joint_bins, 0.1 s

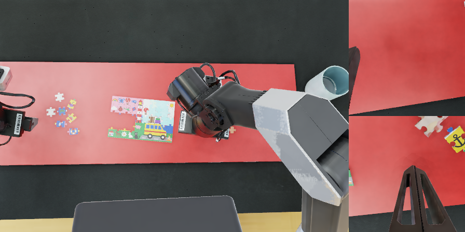R joints 38 119 -67 28 -8 47, 274 -133 44, 2 0 -100, -17 -98 -1, 1. L joints -10 101 -44 7 1 2, 308 272 82, 27 -6 -96, -21 -98 1, 95. Camera 150 -3 852, 19 -9 -98, -4 -100 8

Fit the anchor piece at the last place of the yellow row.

122 124 136 121 130 82 5 128 128 128 128 128 128 255
